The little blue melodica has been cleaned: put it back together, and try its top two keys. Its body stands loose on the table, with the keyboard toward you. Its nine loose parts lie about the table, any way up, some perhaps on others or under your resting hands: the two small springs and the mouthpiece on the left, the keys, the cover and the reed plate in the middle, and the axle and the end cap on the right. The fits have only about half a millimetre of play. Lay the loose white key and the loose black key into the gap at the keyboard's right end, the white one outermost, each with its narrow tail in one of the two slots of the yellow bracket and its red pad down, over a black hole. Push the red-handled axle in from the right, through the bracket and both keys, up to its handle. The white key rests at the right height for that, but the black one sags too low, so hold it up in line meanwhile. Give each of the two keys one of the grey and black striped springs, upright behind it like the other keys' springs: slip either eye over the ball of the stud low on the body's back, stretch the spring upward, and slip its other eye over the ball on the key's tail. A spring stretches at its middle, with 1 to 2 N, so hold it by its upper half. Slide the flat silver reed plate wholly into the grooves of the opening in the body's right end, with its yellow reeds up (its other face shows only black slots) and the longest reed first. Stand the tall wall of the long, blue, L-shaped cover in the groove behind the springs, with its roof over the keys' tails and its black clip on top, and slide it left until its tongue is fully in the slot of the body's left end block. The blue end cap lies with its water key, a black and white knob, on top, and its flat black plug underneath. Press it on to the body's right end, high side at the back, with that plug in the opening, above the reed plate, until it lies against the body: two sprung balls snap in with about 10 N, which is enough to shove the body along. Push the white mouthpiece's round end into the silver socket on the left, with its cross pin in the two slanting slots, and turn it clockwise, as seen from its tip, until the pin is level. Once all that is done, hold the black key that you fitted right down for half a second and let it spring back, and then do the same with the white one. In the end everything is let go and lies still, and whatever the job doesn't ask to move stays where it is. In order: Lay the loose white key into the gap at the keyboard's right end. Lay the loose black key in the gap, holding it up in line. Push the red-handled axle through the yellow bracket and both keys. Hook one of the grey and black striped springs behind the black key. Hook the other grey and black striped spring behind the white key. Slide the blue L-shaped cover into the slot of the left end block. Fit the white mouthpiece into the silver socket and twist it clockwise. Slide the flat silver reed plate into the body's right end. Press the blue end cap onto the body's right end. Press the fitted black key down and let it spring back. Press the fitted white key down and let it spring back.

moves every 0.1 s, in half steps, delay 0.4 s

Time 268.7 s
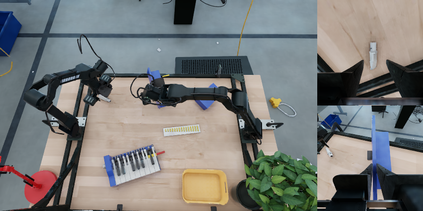C565 R491719372470574560595516527009 L414744382501600499453499412055

R500472450496526547492
R502474454494526548492
R504474455494524546492
R505478456494520542492
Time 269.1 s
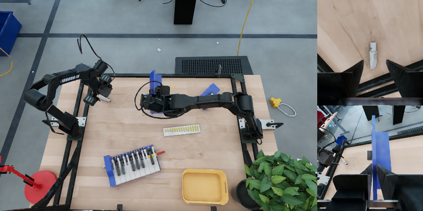C565 R489713362462564567589545507009 L414744382501600499453499412055

R507478460494516537492
R507482466494514533492
R506486473495512528492
R506490482496508521492
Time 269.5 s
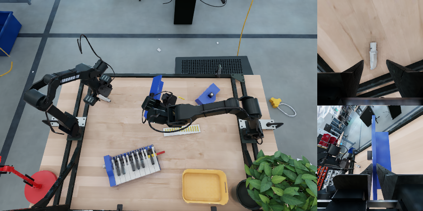C565 R490707352455553572570571492009 L414744382501600499453499412055

R504492489497504512492
R500498496
hold
hold
